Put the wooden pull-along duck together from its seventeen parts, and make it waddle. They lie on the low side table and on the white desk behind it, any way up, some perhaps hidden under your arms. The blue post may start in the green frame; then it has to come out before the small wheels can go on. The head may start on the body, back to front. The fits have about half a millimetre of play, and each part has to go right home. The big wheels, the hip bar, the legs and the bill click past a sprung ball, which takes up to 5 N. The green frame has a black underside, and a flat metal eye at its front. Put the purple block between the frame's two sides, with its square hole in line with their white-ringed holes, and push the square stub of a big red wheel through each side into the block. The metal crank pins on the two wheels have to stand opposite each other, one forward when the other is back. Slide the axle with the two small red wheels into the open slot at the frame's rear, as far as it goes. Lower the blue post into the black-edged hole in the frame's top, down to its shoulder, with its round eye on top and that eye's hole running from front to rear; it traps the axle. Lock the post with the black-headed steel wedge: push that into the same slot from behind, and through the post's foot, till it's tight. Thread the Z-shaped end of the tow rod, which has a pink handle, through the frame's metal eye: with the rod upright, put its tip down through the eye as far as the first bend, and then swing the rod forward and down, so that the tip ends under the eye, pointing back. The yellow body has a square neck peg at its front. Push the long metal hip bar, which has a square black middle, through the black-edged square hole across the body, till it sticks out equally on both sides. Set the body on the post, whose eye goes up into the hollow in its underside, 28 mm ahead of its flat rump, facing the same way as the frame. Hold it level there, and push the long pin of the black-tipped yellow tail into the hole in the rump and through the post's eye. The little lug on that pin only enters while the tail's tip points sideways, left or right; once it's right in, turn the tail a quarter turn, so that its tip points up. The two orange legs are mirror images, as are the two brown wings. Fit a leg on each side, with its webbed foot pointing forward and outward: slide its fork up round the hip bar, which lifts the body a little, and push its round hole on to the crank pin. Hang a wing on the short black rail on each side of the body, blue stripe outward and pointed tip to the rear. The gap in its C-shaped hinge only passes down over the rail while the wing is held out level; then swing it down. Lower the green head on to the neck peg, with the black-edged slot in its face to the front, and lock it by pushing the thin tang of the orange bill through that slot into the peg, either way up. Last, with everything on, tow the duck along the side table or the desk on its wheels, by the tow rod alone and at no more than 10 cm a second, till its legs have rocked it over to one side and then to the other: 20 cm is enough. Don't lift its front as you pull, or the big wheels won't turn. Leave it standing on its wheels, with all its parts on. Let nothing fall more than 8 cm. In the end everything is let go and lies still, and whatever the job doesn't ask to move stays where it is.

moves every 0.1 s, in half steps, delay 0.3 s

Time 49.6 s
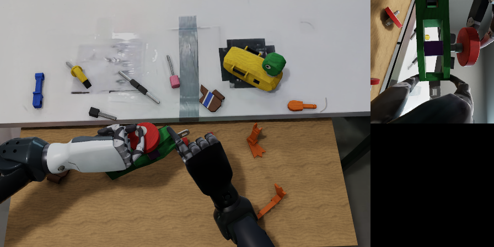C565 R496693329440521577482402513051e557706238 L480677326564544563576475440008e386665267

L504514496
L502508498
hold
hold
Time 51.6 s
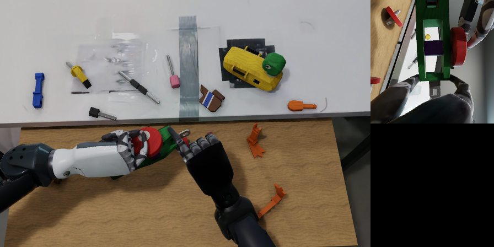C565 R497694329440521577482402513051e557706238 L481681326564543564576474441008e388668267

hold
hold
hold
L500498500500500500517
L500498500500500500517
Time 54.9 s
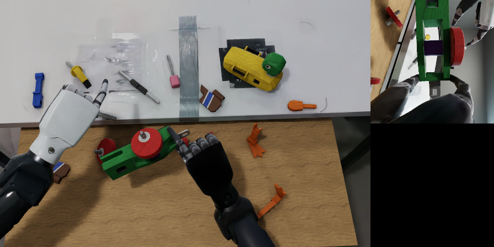C565 R497693328440521577482402513051e557706238 L453682347523564574569436534073e390683255

L485558489473480484500e546556472
L491568483471480482500
L492572479471480484500
L496572474469480484500
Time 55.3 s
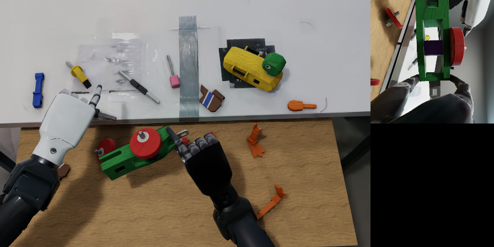C565 R496693328439521577482402513051e558706238 L448692346519574564555438556079e395689252

L496570474471480484500e550546472
L502572470471482484500e560550467
L509576465469484482500
L510554475479490488500
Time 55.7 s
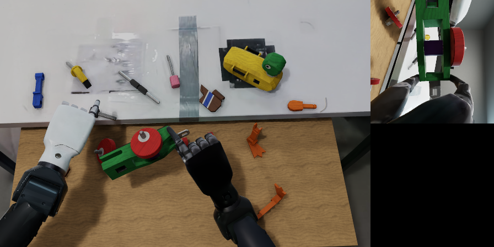C565 R496693329440521577482402513051e558706239 L446705342519584551541447574079e401696248

L514548477483490491500e546530478
L518556475479488490500e558534477
L526562470477490488500
R520500478 L519538481487496493500
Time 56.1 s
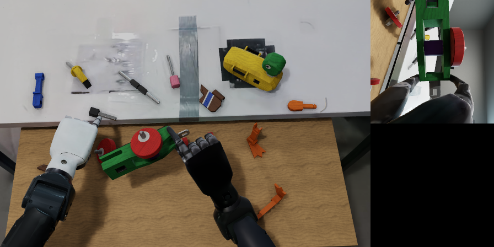C565 R496693329440521577482402513051e558706238 L447716337521590538530457585079e410703244

R537502459 L506514494
R542508451 Le521510492
R529516466 Le523510492
R524512472
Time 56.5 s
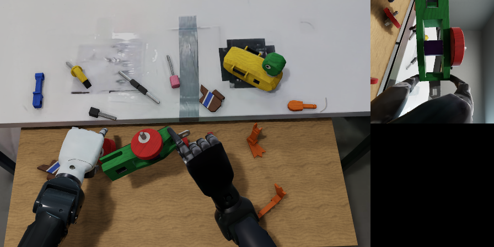C565 R498691326439519577483402510051e559706237 L450725333525592529523465591079e417707241

R522508474 L504504498
R520506474
R518508479
R515508483
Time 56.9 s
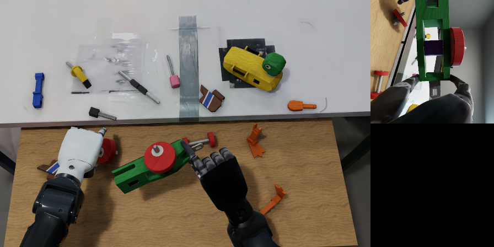C565 R504692320440520578483402511051e565707230 L450725333525592530523465591080e419708240

R513508485
R511508487 Le514506497
R511506487 Le514506497
R511506485
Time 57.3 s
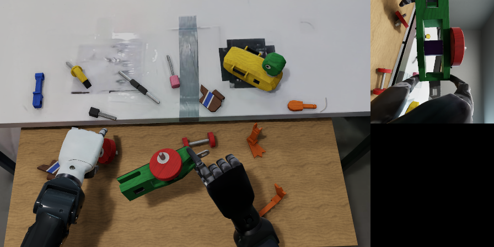C565 R507692316440519577483402511051e568707226 L450725333525592529523465591080e420708240

R509506489
R506506496
R502506498
R500506498
